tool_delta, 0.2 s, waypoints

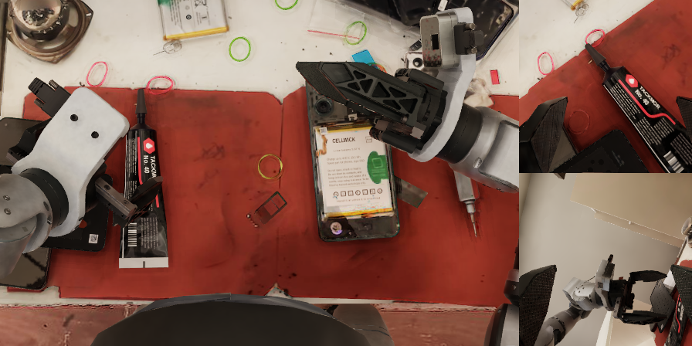R 47 544 186, -91 -25 34, -13 94 33, 82. L -123 639 143, 37 78 50, 78 3 -62, 81. Camera 695, 0 98 19, 100 0 0

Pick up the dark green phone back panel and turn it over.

R500500500500500500501 L492491493490497519501
